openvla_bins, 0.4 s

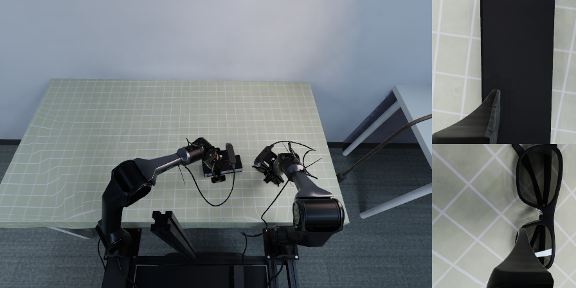R 239 112 975, 2 25 97, 68 -71 17, 49. L 15 105 974, 24 40 88, 16 88 -44, 91. Camera 957, 2 -50 -87

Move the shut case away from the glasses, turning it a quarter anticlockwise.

128 128 128 127 128 128 128 125 118 131 128 128 128 235
